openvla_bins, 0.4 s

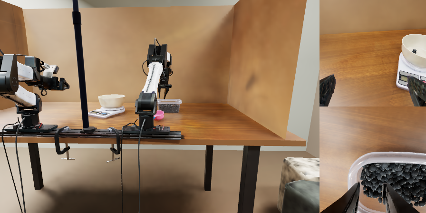R 14 -60 1252, -12 97 23, 99 10 9, 25. L -547 -111 1054, 23 7 97, 97 5 -23, 95. Camera 290, 0 -98 -20

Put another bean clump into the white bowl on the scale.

152 131 128 130 131 115 66 128 128 128 128 128 128 255
